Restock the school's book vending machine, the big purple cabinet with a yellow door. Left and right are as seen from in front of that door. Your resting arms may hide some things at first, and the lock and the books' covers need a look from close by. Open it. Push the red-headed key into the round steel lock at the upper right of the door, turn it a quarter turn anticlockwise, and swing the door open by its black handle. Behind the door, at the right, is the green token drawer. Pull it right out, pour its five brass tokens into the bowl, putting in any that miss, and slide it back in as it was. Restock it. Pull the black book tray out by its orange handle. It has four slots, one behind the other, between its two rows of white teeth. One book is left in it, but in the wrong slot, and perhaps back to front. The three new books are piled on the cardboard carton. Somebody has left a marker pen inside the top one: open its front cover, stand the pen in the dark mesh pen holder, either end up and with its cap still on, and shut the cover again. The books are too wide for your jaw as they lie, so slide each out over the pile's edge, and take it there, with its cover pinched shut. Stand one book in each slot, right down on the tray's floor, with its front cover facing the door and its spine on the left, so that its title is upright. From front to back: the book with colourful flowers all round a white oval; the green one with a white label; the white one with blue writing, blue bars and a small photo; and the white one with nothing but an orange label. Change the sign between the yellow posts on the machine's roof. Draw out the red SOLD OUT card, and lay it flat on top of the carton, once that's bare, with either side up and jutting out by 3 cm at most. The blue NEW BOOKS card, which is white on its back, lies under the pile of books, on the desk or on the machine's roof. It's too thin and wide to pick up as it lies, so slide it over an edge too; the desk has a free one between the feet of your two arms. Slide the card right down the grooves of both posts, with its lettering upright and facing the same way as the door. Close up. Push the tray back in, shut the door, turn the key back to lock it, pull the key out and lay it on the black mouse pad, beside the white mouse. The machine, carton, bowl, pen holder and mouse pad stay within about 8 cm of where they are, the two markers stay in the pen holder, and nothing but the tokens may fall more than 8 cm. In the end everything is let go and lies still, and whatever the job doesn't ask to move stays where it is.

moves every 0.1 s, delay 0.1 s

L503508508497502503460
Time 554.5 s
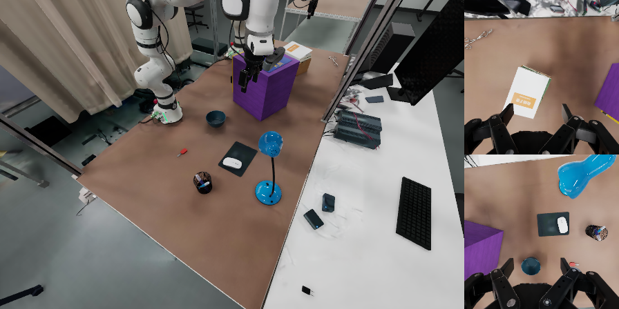C554 R515608416493599508443502418088e418551471 L645610644505600495448499414089e537546707

L505517515494504506460
L511533530488507512460
L516546541483510517461
L521558551479513520471
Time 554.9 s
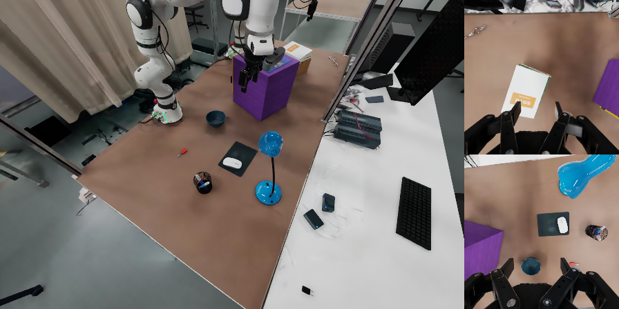C554 R515608416493599508443502418088e418551471 L646615649498599489445490417061e540546708

L522564556477514523481
L522567556476516524491
L524565553476516525500
L526560548476517523500
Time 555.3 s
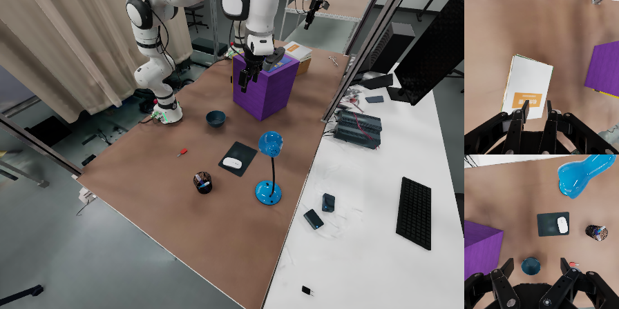C554 R515608416493599508443502418088e418551471 L651635668473591470442460429037e554552710

L529557545476516522500
L528548537479515519500
L527540531482513516500
L523527520486510512500
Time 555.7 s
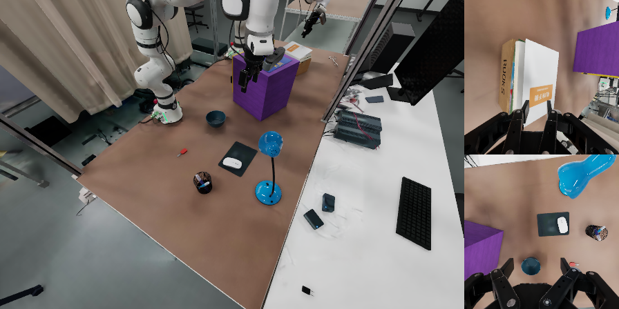C554 R515608416493599508443502418088e418551471 L656653684450574456446433448037e577568714

L519516512490508508500
L514504504493506504500
L510496500496505502500
L507491497497503500500
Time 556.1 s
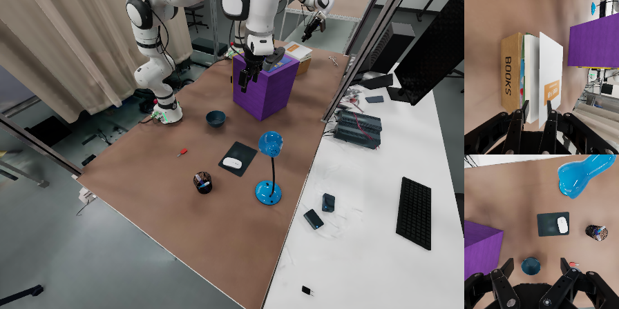C554 R515608416493599508443502418088e418551471 L660661689440565453450424458037e589583718

L505490497498503500500
L503491498
L502493498
L502496499
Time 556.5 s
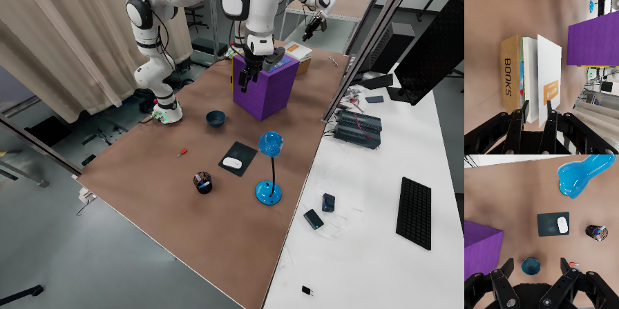C554 R515608416493599508443502418088e418551471 L661660689440565454449424459037e590586718

L501499499
hold
hold
hold
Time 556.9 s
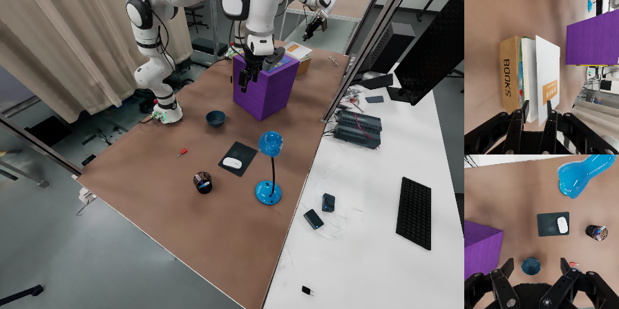C554 R515608416493599508443502418088e418551471 L661659689439564454449424461037e591587719

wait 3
L494505496
L490510492
L485516489
L482519486
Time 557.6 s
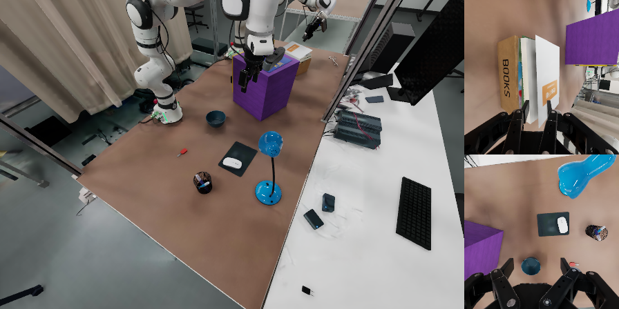C554 R515608416493599508443502418088e418551471 L660660688438563454450423461037e591587719

L482519486
L482516487
L483512489500500497500
L483510491500500497500
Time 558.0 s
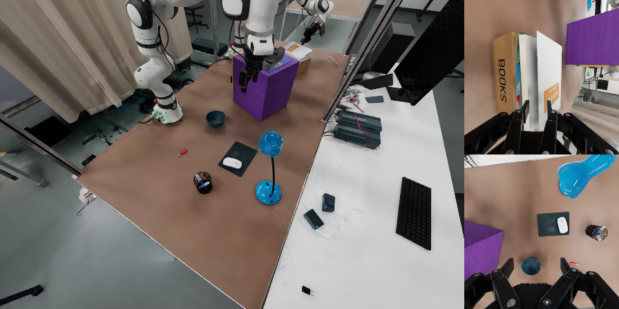C554 R515608416493599508443502418088e418551471 L657665685437562454451422461037e590586717

L484509493500499497500
L485510493501499496500
L489507495501499496500
L491505497501500496500
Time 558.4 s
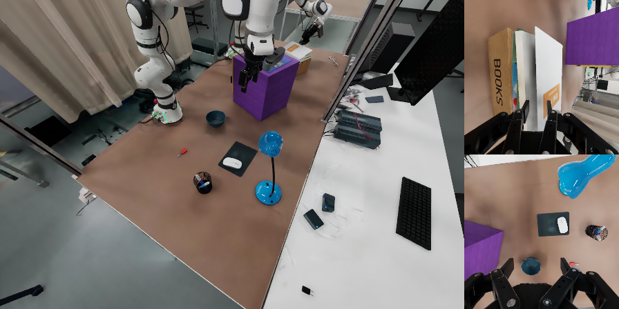C554 R515608416493599508443502418088e418551471 L654668682437562453451422461037e589583716

L489496495504500492500
L486490493508500487500
L479475491513500481500
L471462491517501477500
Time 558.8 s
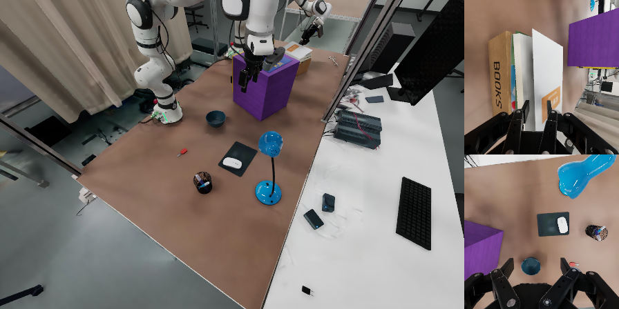C554 R515608416493599508443502418088e418551471 L654668679441566454448425460037e584577714

L462453491520500475500
L454449491521500474500
L446454490521499474500
L442461489521499474500
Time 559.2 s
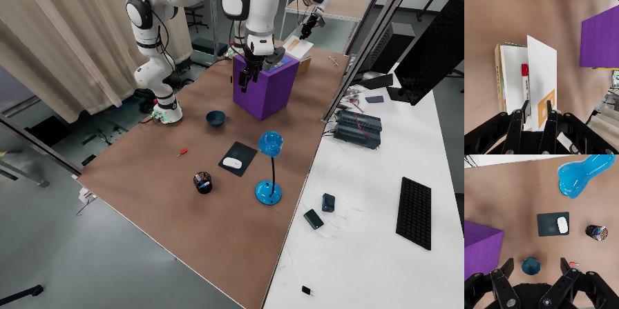C554 R515608416493599508443502418088e418551471 L650656674454582466434443451037e569561710

L438472486520499473500
L436479484520499473500
L435488481519499473500
L435494480518500473500
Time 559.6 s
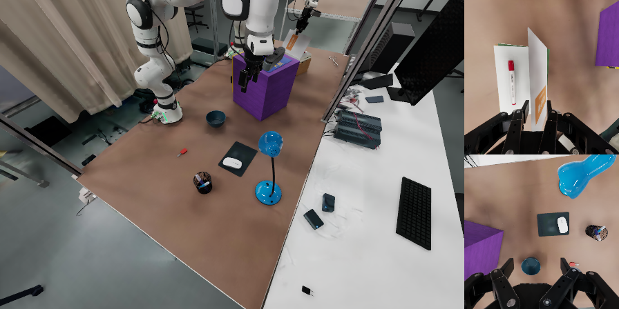C554 R515608416493599508443502418088e418551471 L635642666479597486423475441037e540546711

L437502479516500476500
L439508479513500478500
L443517480511500480500
L447523481510501481500
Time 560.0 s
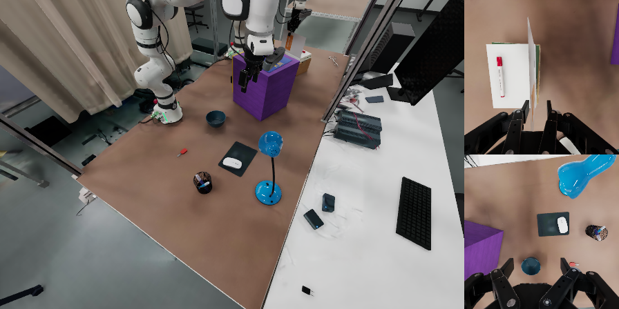C554 R515608416493599508443502418088e418551471 L618640655499600502421500439037e520543715

L451530482510501482500
L454535482510501483500
L459541484509501483500
L463546485509502483500
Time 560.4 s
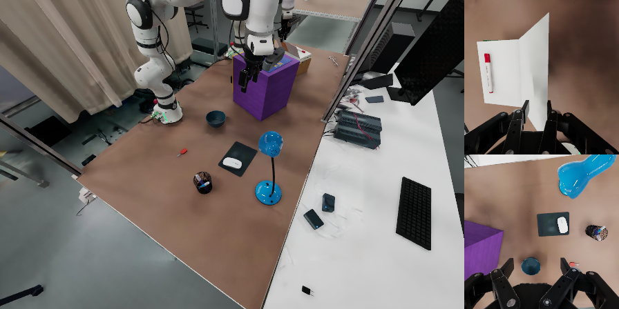C554 R515608416493599508443502418088e418551471 L603648647513598514422519440037e511543715

L468551489509502483500
L472556490509502484500
L479557492507502486500
L485557493506502488500
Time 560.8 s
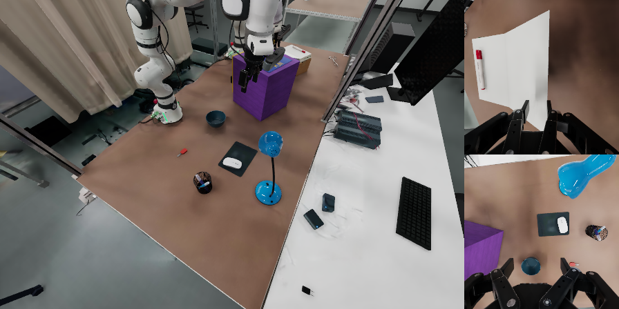C554 R515608416493599508443502418088e418551471 L592661643528593525427537443037e510543712

L493547495504502492500
L497538497502502495500
L495515494500502497500
L492494491499502498500
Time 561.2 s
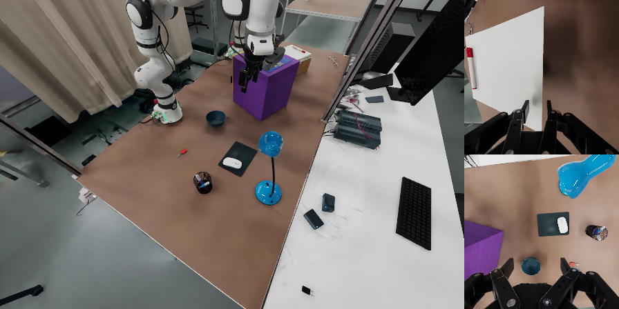C554 R515608416493599508443502418088e418551471 L588673642535589530430546445037e516544706

L491475489498503498500
L489463490498503499500
L498462502498503501500
L509464513498503503500
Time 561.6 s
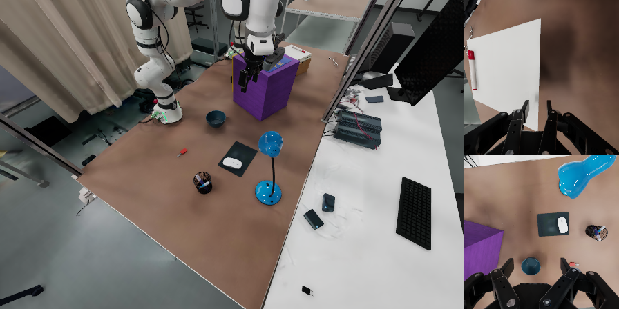C554 R515608416493599508443502418088e418551471 L587668637535589528431545444037e515544707

L531472530496503507500
L548478542494503510500
L562483550491503513500
L569485552489503514500
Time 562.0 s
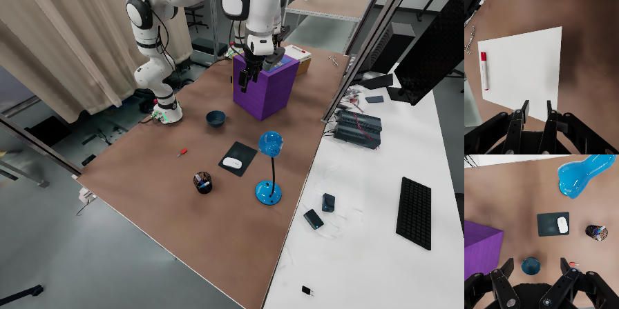C554 R515608416493599508443502418088e418551471 L596659644529592525428538442037e511543712

L573486550487504514500
L574486547487504513500
L573488541487505513500
L573491538488505513500
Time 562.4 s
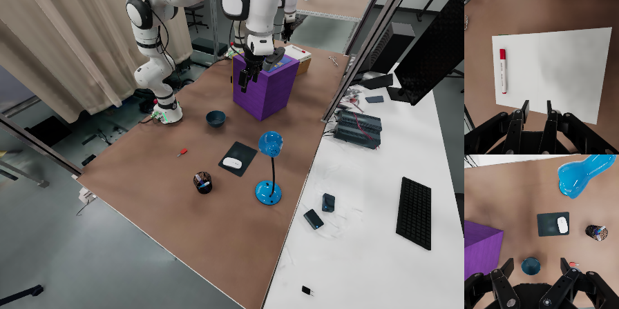C554 R515608416493599508443502418088e418551471 L616653659517597515425523438037e514543715

L564494532490504512500
L556496528492504512500
L541499518495504509500
L529500511496504507500
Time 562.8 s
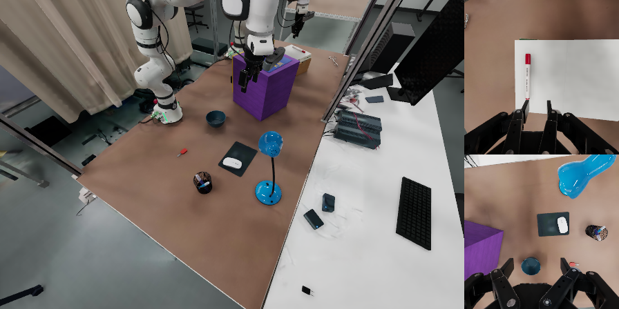C554 R515608416493599508443502418088e418551471 L638649673505600503423506437037e528543714

L516501504498504505500
L506502501499504503500
L501502500499503502500
L499502501499503502500
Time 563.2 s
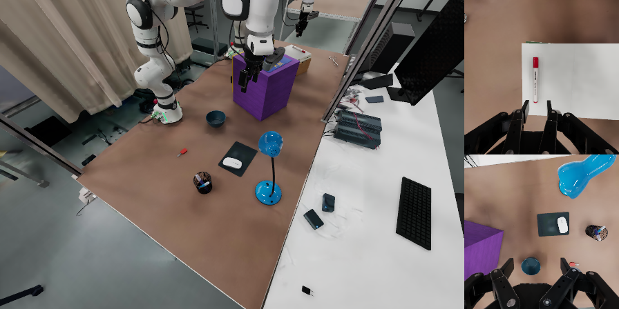C554 R515608416493599508443502418088e418551471 L644649675501600501422501437037e535545712

L498501501499503501500
L498502502500503501500
L498502502
L498502501
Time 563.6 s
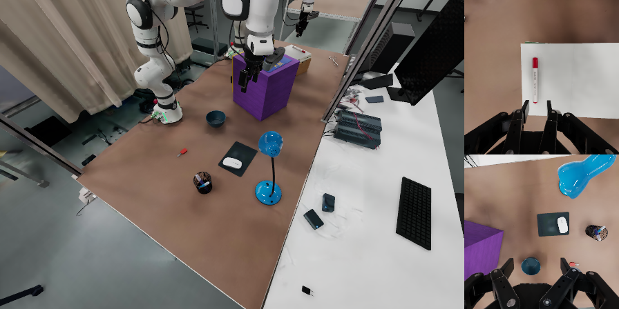C554 R515608416493599508443502418088e418551471 L644649675500600500421500438037e535545712

L498501500
hold
L499501499
L499500499
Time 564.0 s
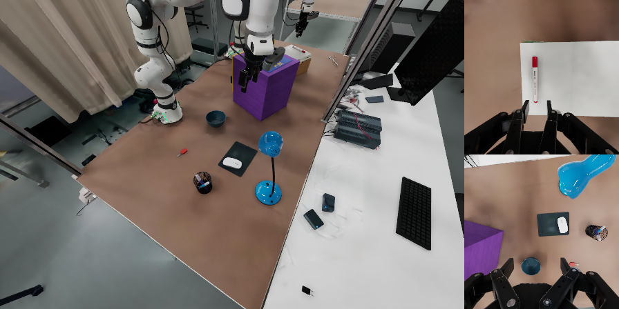C554 R515608416493599508443502418088e418551471 L643649675500600500420500439037e535545712

hold
hold
hold
L505509497500500500510
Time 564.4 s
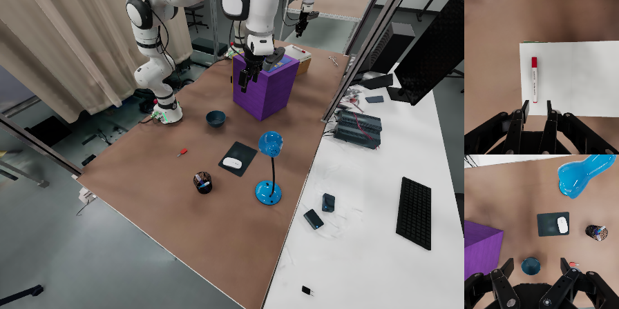C554 R515608416493599508443502418088e418551471 L643649675500600500420500440037e535545712

L510518494500500500510
L518531489500500500507
L527541484
L532543481
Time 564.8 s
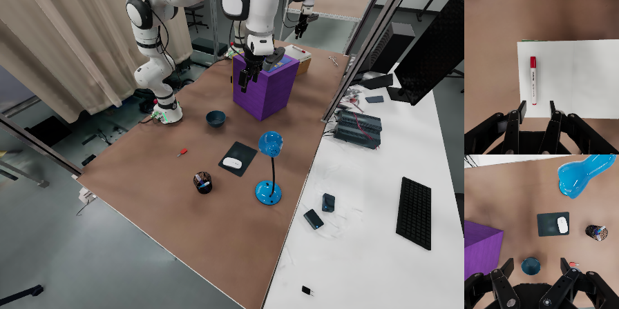C554 R515608416493599508443502418088e418551471 L643652674498600501420499440047e537545711

L534542480
L530533483499500498500
L526523486
L519512490499500497500
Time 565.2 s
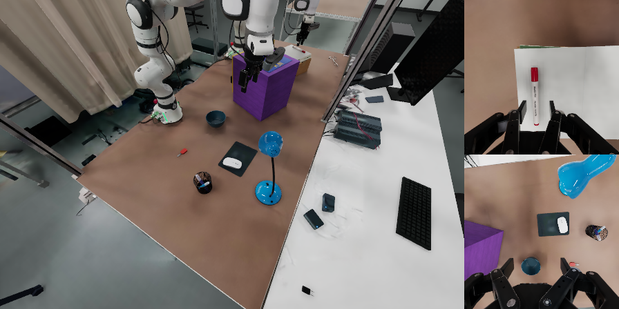C554 R515608416493599508443502418088e418551471 L650666670497600501420499441047e548549707

L515504492499499497500
L511505494499499497500
L509509495499499497500
L508514496499499497500
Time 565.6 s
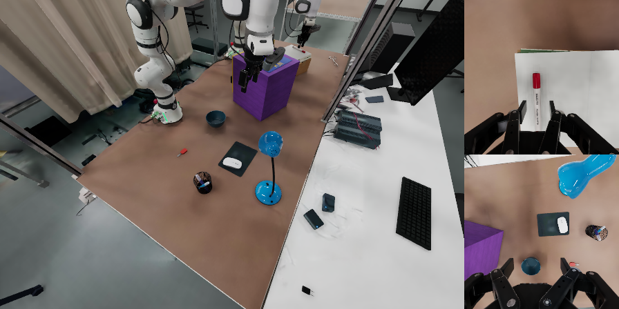C554 R515608416493599508443502418088e418551471 L652668669497600501419498441047e551551706

L508518496499499497500
L507518496499499497500
L506516496499499497500
L505512497499499497500
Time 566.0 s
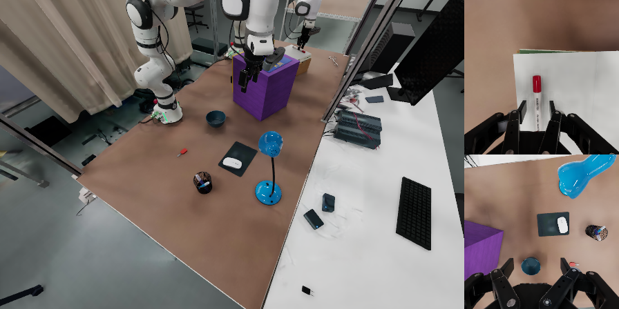C554 R515608416493599508443502418088e418551471 L653672669497600501419499441047e554552705

L505509497499499497500
L504506497499499497500
L504504497499499497500
L504502497499499497500
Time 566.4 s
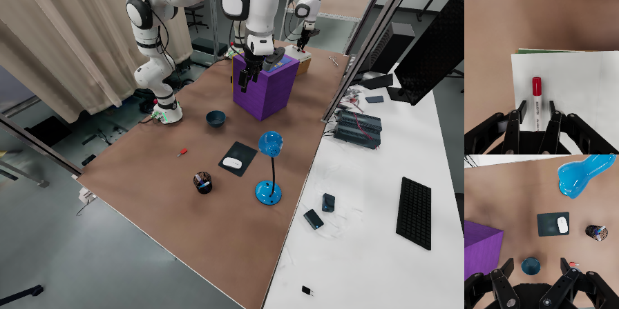C554 R515608416493599508443502418088e418551471 L653675669497600501419498441047e555553704

L504502497498499497500
L504502497498499497460
L504502497499499497460
L502501498499499497460
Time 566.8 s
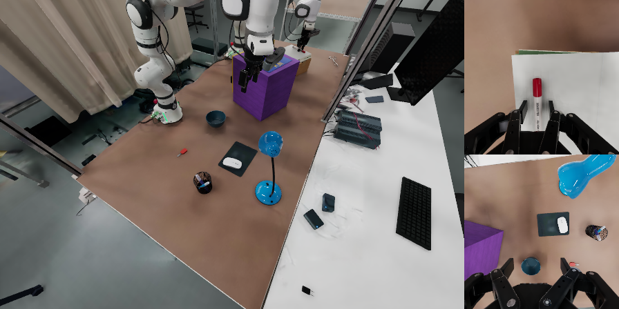C554 R515608416493599508443502418088e418551471 L654675668498600501420499441039e555553704

L501501499499500498467
L499501499500500499477
L498501500500500500485
L498501500500500500485
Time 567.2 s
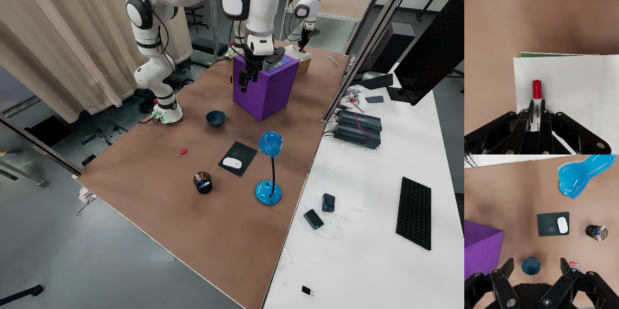C554 R515608416493599508443502418088e418551471 L655675668500600500420500441016e555553704

L498501500500500500485
L498501500
L498501500
L498501500
L498501500
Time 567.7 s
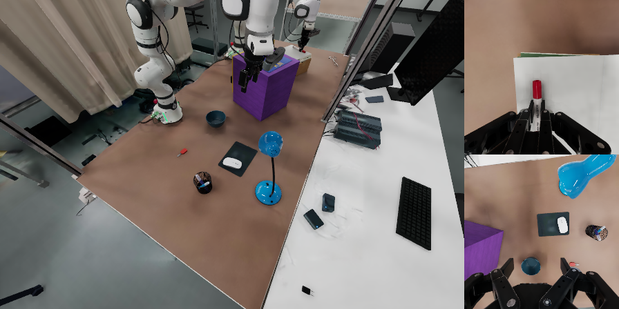C554 R515608416493599508443502418088e418551471 L655675668500600500420500441015e555553704

L498501500
L498501501
L498501501
L498501501
L498501501
R499498511502501498461 L498488501
R499495522505502496461 L499475501
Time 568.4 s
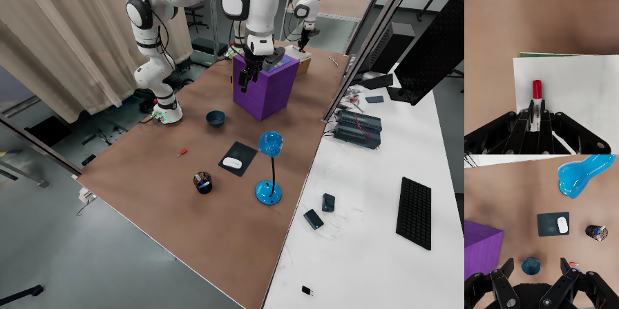C554 R515608416493599508443502418087e418551471 L654675668500600500420500441015e554552705

R497490544509503493464 L498458500501498501490
R494486563513505490474 L498441501501497501490
R490482579516506487484 L491431494502491502490
R488480588517507485494 L483427487502487502490
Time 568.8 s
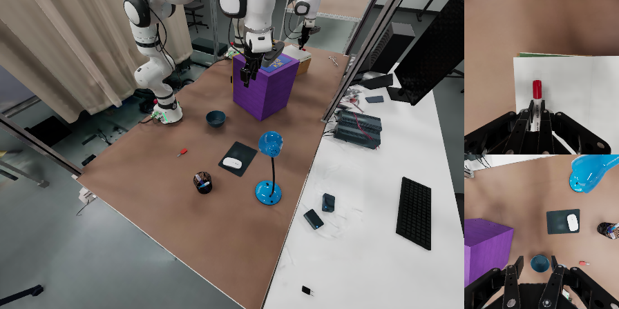C554 R517606427499599517443514419053e414549473 L652668667499600500421499439015e551551705

R485481592518508485500 L467430472503481503490
R483482594518509485500 L453434461503478504490
R482484594519509485500 L443440452504476505490
R483486593519510485500 L438445449504475505490
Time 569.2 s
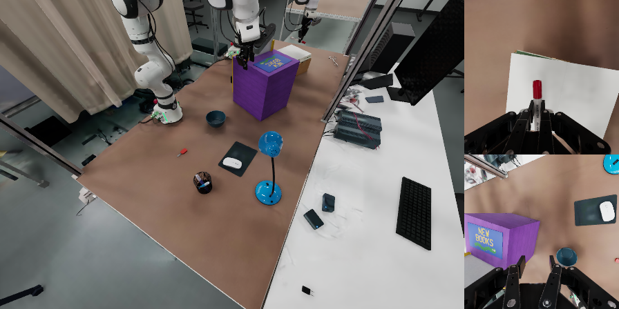C554 R517598453515593535442537427050e400545482 L642652658496600501434498425015e542547707

R483486591519510485500 L436449448503474505490
R483487590518510485500 L435451448503474506490
R483486589518510485500 L435453447502473506490
R483486589519510485500 L435453446502473506490
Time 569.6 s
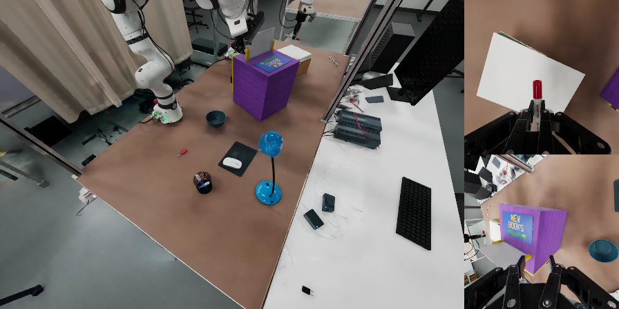C554 R515592476529582549444556439050e386543491 L624642644491600504453499412015e534545707

R483486588519510485500 L435453444501472506490
R483486586519510485500 L435453444501472507490
R483486585519511485500 L435452444501472507490
R483486583519511486500 L435451444502471507490
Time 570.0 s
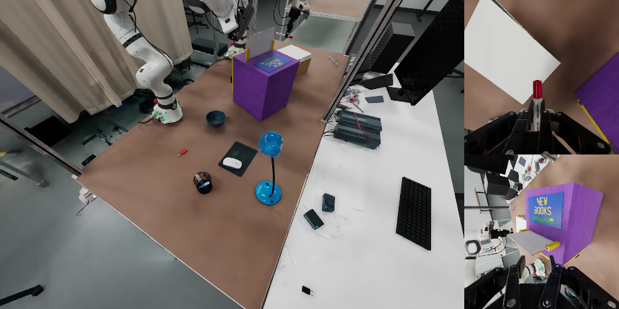C554 R514585508545563563453577457050e368546498 L600631626484599503483501401015e527544707

R483487578518510487500 L435450443502471507490
R484487573517510488500 L435449442502471507490
R486489559514509489500 L436448442501471507490
R488491549512507490500 L436447442501472507490
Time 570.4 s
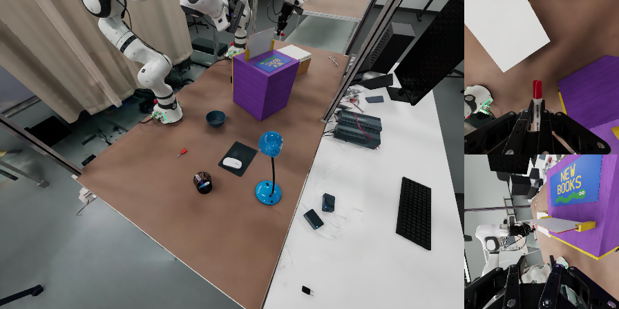C554 R512580531556545569460588474050e356551501 L582623611479598501510503401015e525544706

R490495532509506493500 L437447442501472508490
R493497521506504494500 L437446442502473508490
R496499509503503496500 L438446440502474508490
R498500502502502497500 L439446439502476508490
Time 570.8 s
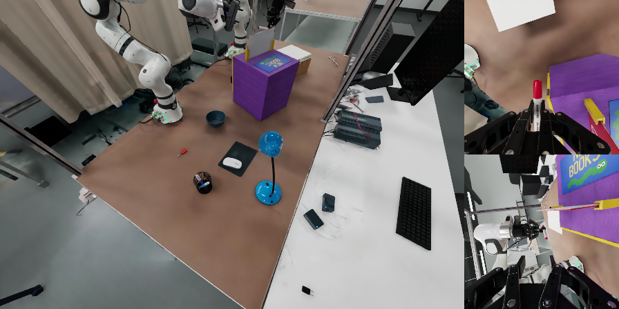C554 R509577545563533570467593487050e349554502 L558610593475597495542507410015e523544704

R498501498 L440447440501479508490
R498501498 L442448441501481508490
R498501498 L451452448501485508490
R498501498 L459456454501488507490
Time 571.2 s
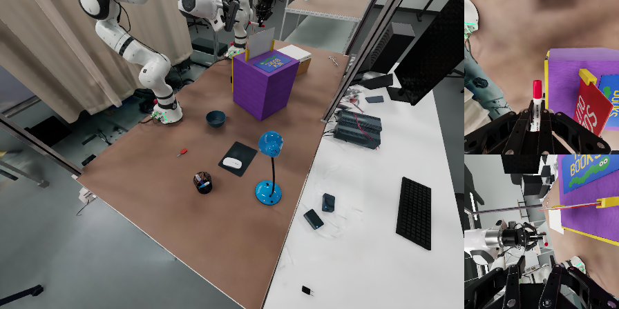C554 R509577546564531570467594488050e349554502 L538599578472596490562510422015e524545699

R498501499 L473464465501492505490
R497501500 L484471473501495504490
R498500500 L495478482501498502490
L502482489
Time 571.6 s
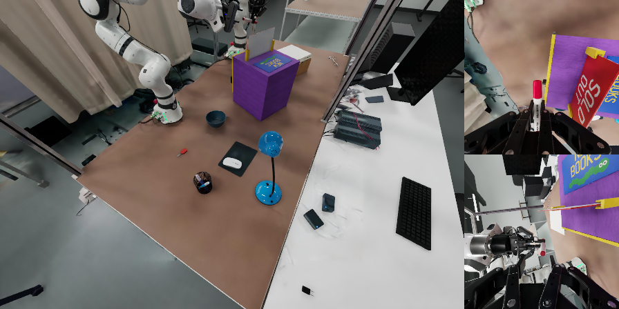C554 R509577545565530570468594488050e348555502 L527592569469594488569514429015e527547693

L505485493
L506486495
L505486496
L505486497
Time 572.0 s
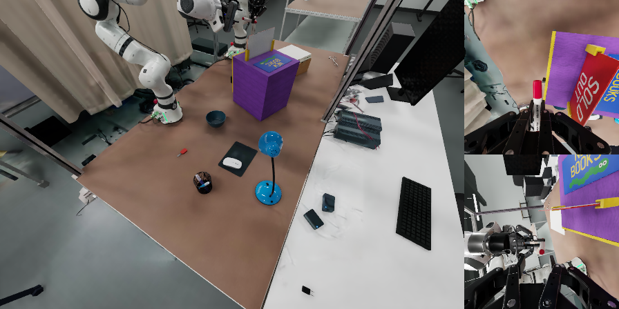C554 R508577545565530570469594488050e348555502 L527592567468594489570515430015e528548691

L504486496
L504487495
L503489496
L502492498
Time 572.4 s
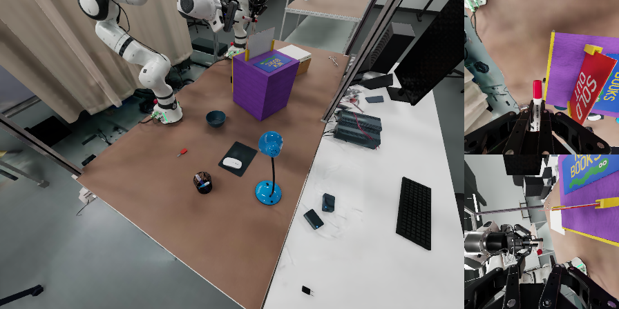C554 R508577545565530570469594488050e348555502 L528590567468594490569516429015e529549689

L501496499
hold
hold
hold
